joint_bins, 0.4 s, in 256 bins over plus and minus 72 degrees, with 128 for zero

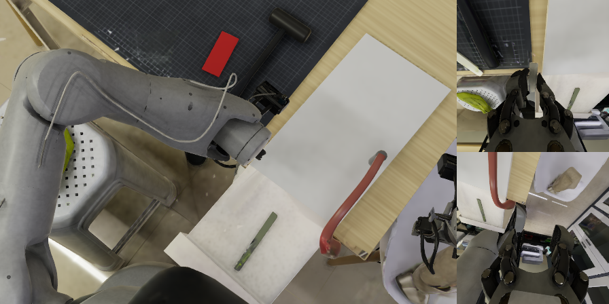R joints 34 -50 -26 -83 20 19 84, 470 -240 249, 0 -1 -100, 34 -94 1, 69. L joints -21 -65 42 -94 -53 41 -25, 444 140 69, 19 0 -98, -7 -100 -1, 14. Camera 205 15 1218, 17 13 -98, 60 -80 0

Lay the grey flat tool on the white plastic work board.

128 128 128 128 128 128 128 148 137 113 110 117 97 155 161 0
